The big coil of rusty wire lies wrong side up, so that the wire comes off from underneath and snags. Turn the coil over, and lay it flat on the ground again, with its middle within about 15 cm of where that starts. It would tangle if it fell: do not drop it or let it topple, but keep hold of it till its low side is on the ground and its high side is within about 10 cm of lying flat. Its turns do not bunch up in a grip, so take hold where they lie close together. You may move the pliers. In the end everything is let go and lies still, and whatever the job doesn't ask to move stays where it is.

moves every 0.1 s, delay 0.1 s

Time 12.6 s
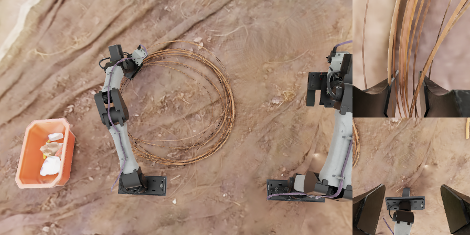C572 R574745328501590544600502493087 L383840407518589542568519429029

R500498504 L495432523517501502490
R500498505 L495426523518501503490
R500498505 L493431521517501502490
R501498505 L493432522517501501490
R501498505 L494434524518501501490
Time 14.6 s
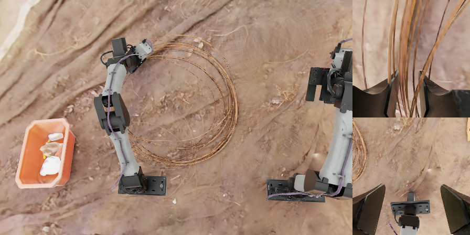C572 R574743331502588547599505487087 L389817408512586550562534429029

L495431515517501500490
R500499502 L498422513518501501490
L496426513517500501490
L495428512517500500490
L494431513517500500490
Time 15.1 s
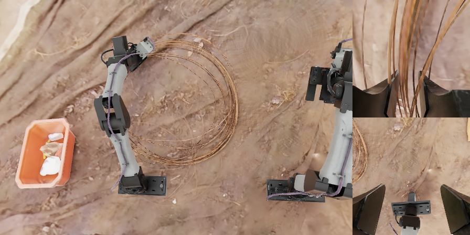C572 R574743331502588548599506486087 L392811408510584553560537429029

R500499504501502501500 L498423510518501501490
R500499503 L497426509517500500490
R500499502 L497428510517500500490
R500499503501502501500 L501420509518501500490
R500499503 L499427508517501500490
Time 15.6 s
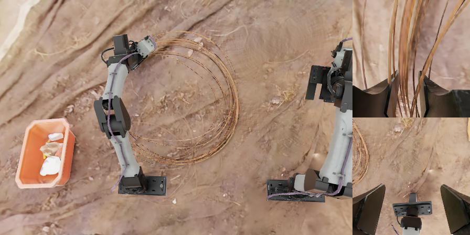C572 R574743332502588548599506484087 L393806408509583555558540429029

R500499504502502501500 L503417506518501501490
R500499503 L501422507518501500490
R500499502 L498429507516500499490
L495435507516500498490
R500499502501501501500 L499427504516500499490
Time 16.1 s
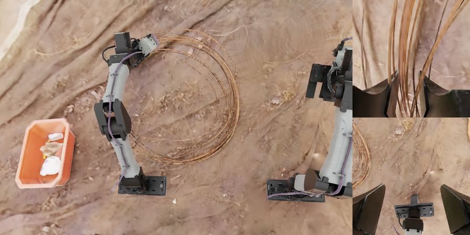C572 R574743333502587549598507483087 L396799408509581558555544429029

R500499502 L499428504516500499490
L499429505516500499490
R500499503501501501500 L504420503518501499490
R500499503 L502425504517501498490
R500498504501502501500 L507416501518501499490
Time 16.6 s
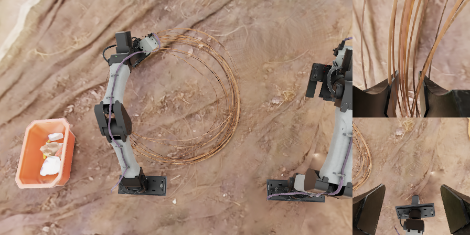C572 R574743334502587550598508482087 L399794408507580559553547430029

R500498504 L504422502518501498490
R500499503 L500428503517500497490
L498433503516500497490
R500499503501502501500 L503426500517500498490
R500499503 L502428500516500497490
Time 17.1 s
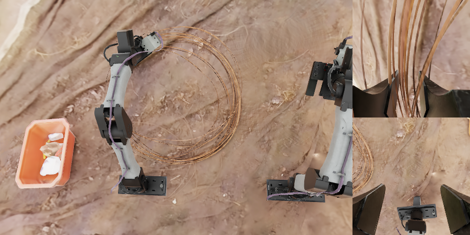C572 R574742334502586551598509480087 L401789407506579561551550430029

R500499502 L502429501517500497490
R500498504502501501500 L507422499518502497490
R501498503 L504427499517501497490
R501498505502502501500 L510418496518502498490
R500498504 L507423497517501497490
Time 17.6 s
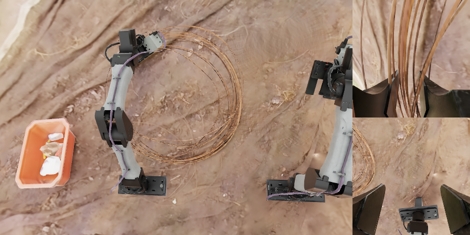C572 R574742335503585552597510478087 L405782406506577563548554431029

R499499503 L504427498517501496490
R500498505502502501500 L507421496518501497490
R500498504 L505425497517501496490
R500499503 L503428498517501496490
R500498504501502501500 L509420495518502496490
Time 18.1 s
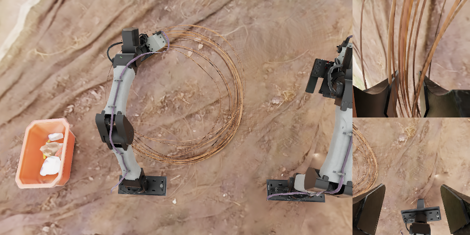C572 R574741336503585553596512476087 L409777404505576565545556431029

R500499504 L505424497518501496490
R500499503 L503426497517501496490
R500499504501501501500 L509418496519502496490
R500498503 L505422497518501496490
R500498503 L503424498518501495490
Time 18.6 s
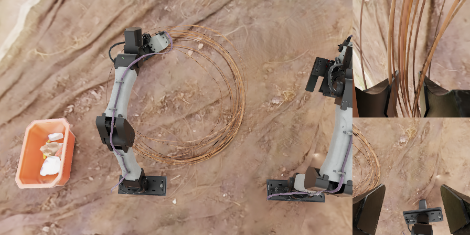C572 R574741337503584554596513474087 L412773403505575566543558431029

R500499502 L500428499518501494490
R500499502 L498429499518500494490
R500498504502502501500 L505418495519501495490
R500499504 L505419495519501495490
R501499503 L504420496519501495490
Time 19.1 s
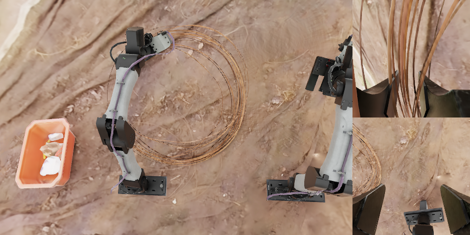C572 R574741338503584555595514473087 L415770402505574567541559431029

L500426498518501494490
R500499503 L503419495519501495490
R499499503 L502420496519501495490
R500499502 L502422497520501494490
L499425498519500493490
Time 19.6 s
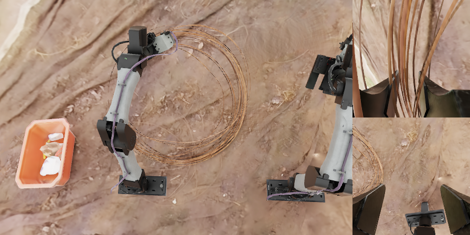C572 R574740339504583555595514473087 L418766401505573568539561431029

L495429498518499493490
R500499502501502501500 L502419495520500494490
R500499502 L502419495520501494490
R500499502 L502423496520500494490
L501431497518500494490
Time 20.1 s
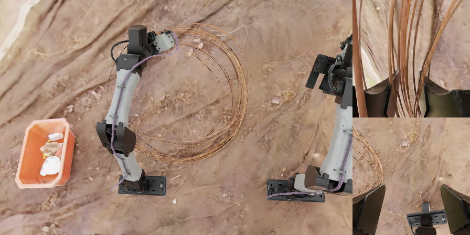C572 R574740339504583556595515471087 L419759400507571571538564433029

R500498504502502501500 L507429493517501495490
R500498506502503501500 L513421490518502497490
R501498505 L512424491518502496490
R501498505502502501500 L513421488519502496490
R500498504 L505429488517500495490
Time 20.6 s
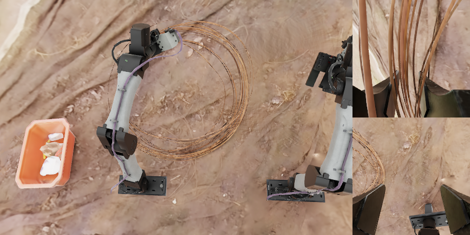C572 R574740341504582557594517469087 L425751398508568573534567434029

R500498505502502501500 L507422485518500496490
R500498504 L503427487518500495490
R500498505502503501500 L508421485519501496490
R500498504 L503429487518500495490
R501498505502502501500 L507422485519501496490
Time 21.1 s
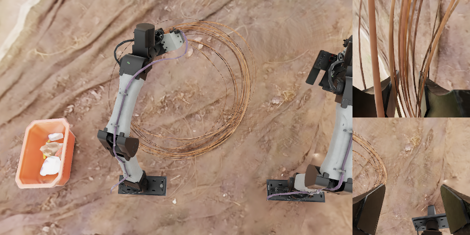C572 R574739342504581558592519467087 L430743395509565575530570436030

R501498505 L503428487518500495490
R501497506502503501500 L507422483520501495490
R500496508503504502500 L511420480520502495490
R500497506502503502500 L506427482519501495490
R500497507503503502500 L508421479520502495490
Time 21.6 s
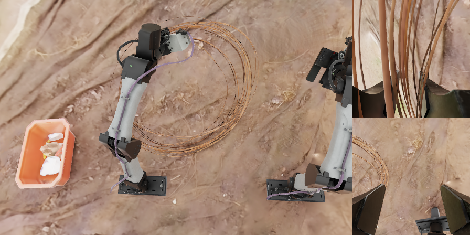C572 R575738344505580560591522464087 L438734391511561578524575438030

R500498505502502501500 L500430483519500494490
R501497507503503502500 L502424478520502494490
R500498506502503502500 L498431482519501494490
R500496509503504503500 L502423477522502494490
R500497507503503502500 L497426480521501493490
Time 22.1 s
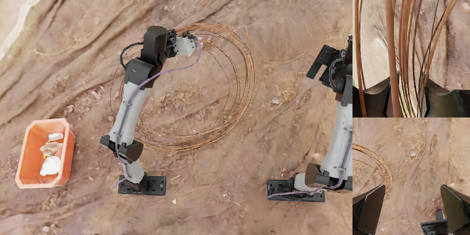C572 R575737346505578562589525461087 L443728388513559580519577440030

R501497505502502501500 L494430484520500492490
R500497506503503502500 L496426481521501492490
R500497505502502501500 L494430484520500492490
R500495510504504503500 L498422475523504493490
R500495508503503503500 L494425477523503492490
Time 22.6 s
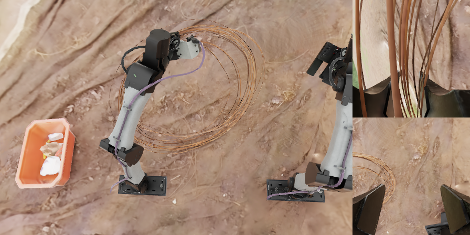C572 R575736348506577564587528459087 L447723384516556582514580442030

R500497507503502502500 L490429480521501491490
R498495510504503503500 L493427478524503491490
R498494512505504504500 L497429478524505492490
R492490518507505508500 L499423470528510493490
R492491515506503507500 L496424475527508491490
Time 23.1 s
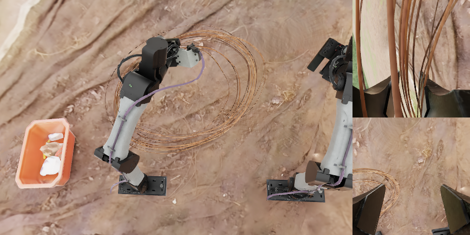C572 R575734351506574567583533455087 L448716376521551583507584446030

R492493511505501505500 L493427484525505489490
R488491513506501508500 L495422481528508488490
R487491513506500507500 L498428484526508488490
R479487519508500511500 L497425473529514489490
R482489515506499509500 L497426477528512488490
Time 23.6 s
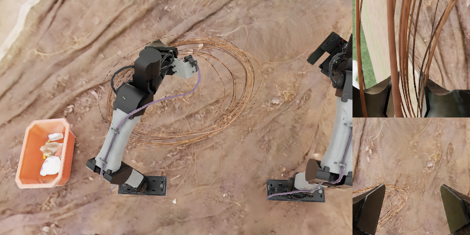C572 R573732355504570571578543454087 L448710370527545585501588453030

R487492511505498507500 L496430482526509488490
R483489514506498510500 L496425480529511488490
R475485518508498514500 L498425475531516488490
R477486516507498512500 L497428476529514488490
R483490511505497508500 L495426481527510488490
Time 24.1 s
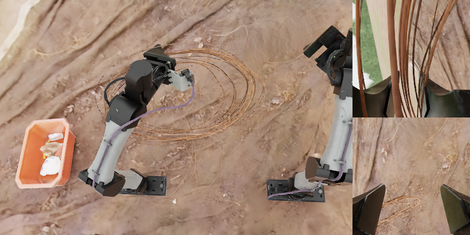C572 R567728360496565575572555457087 L450708363541539583494591460030

R490494506503498504500 L493428489526505487490
R482489511505497508500 L494428484528509488490
R471483516507496514500 L498429475530515489490
R474485514507495512500 L496428474529513489490
R481489509505496509500 L496426478528509488490
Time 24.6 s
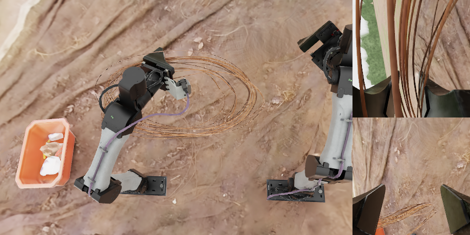C572 R562725364488561578566564460087 L452706359551534579490594466030

R490493505503497505500 L494427485526505487490
R481488509504496509500 L498429480528510488490
R469482512506494514500 L507430471530516490490
R471484510506494512500 L505431472529515490490
R479489506504495509500 L500428476528510489490
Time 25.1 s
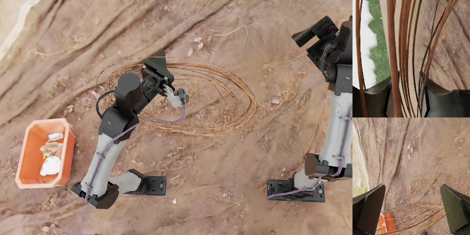C572 R556721367480556580560572465087 L455704355560530574487595472030

R489493504503497505500 L495427483527506488490
R480488506504495509500 L503428476529511489490
R481489506504495508500 L501430477528510489490
R484491505503495506500 L499431478526508488490
R490494504502496504500 L494430481525505488490
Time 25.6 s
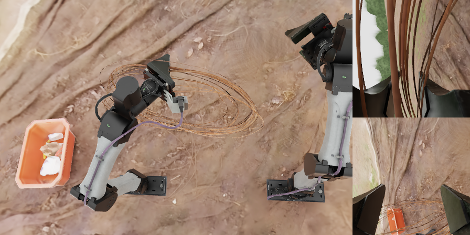C572 R552719368474552581555577467087 L458703352566527570485596477030

R479487505503494508500 L504430474528511488490
R480489503503494508500 L503430474527510488490
R483491502503495506500 L501430475527509488490
R490494501502496504500 L497429478526506488490
R493496501502497502500 L494430481525504487490
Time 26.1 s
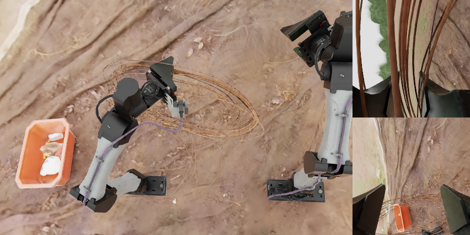C572 R548717369469549581550581470087 L461702350571526565483597480030

R493497500502497501500 L493430482525503487490
R481490503503494507500 L505430472527510488490
R481491502502494507500 L505432474526510489490
R485493502502496506500 L506441480524508490490
R480489502502495509500 L516452482521511492490
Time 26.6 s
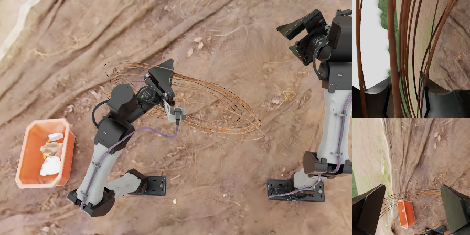C572 R544715370463546581547584473087 L463695344577518562485598490030

R472483502502492513500 L526458479521515494490
R472484501501492513500 L525460479521515494490
R469482500501490514500 L529461477521517493490
R467479498501490515500 L532462477522518493490
R470480496501490514500 L528461479521516492490
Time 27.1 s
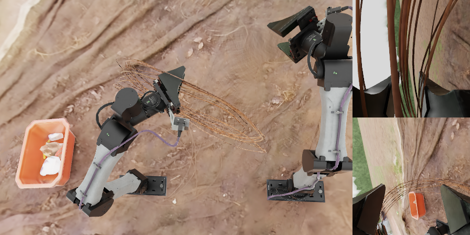C572 R534710370450539578536591478087 L473696336587517547482598498030

R467478493500489515500 L532463479521518492490
R466477492500487516500 L535466480521519492490
R471480493500489513500 L531468485520516492490
R468479490499487514500 L532472485519519492490
R466477487498485515500 L532474484519521492490
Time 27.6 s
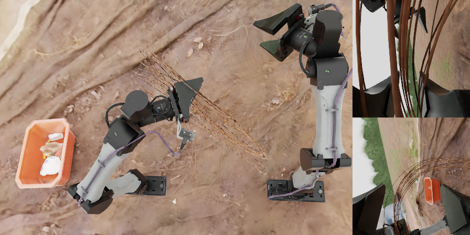C572 R523703368434529570522596481087 L485696327595515527482598508030

R473481489498487512500 L526472488518517491490
R473481486497486512500 L524471487518518490490
R474482484496486512500 L520470487518519489490
R475484484496487511500 L518470488518518489490
R477485484497487510500 L513470491517517489490
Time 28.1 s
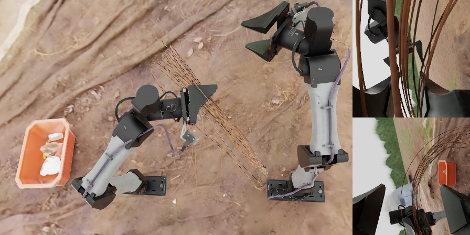C572 R512696364420520557510597480087 L494698322599514506485598514030

R482487486497489508500 L508469493516515489490
R485489488497490507500 L504467494516513489490
R487491490498491506500 L501465497516511489490
R489494492498493504500 L499463500516508488490
R491495493498494503500 L497462501516506488490
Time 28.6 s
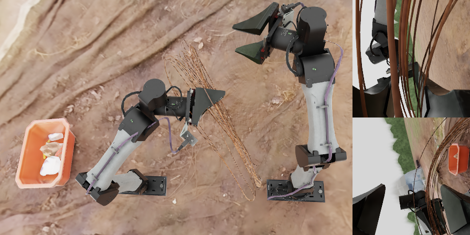C572 R506692359413514547504598478087 L498700319599513490488598515030

R492496494498494503500 L496461501516506488490
R492496494498494503500 L496462501516506488490
R492497493498494503500 L496463502516506488490
R493497494498495502500 L496465502516505489490
R495498496499497502500 L496465502516504489490
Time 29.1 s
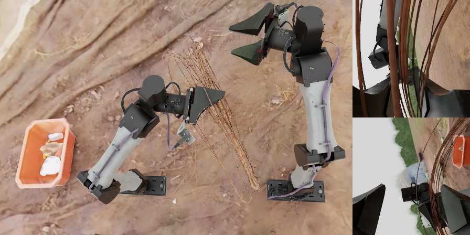C572 R503690357410512542501597476087 L497699318598511484491598516030

R497500498 L496465502515502489490
R498501499 L496466503515501490490
R498503499 L496467504515501490490
R498504499 L497469503514500490490
R498504499 L498475502513500492490
